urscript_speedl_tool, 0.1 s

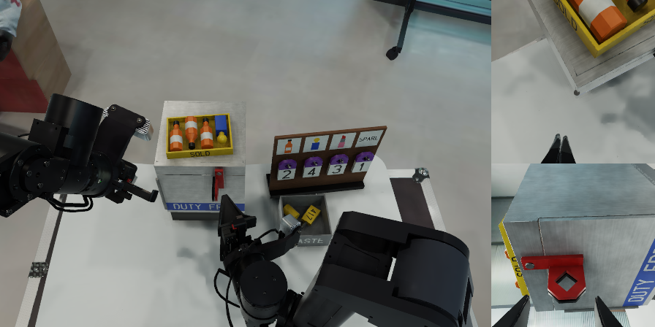R -27 608 333, -31 6 95, -1 100 -7, 44. L -179 554 358, 24 84 48, 89 1 -45, 0. Camera 780, 1 82 58, 100 -1 0

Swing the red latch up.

speedl(in_tool([-0.014, 0.010, 0.060, 0.00, 0.00, 0.00]), a=5) # right
rq_move(128) # right
speedl(in_tool([-0.006, 0.000, 0.001, 0.00, 0.00, 0.00]), a=5) # left
rq_move(255) # left
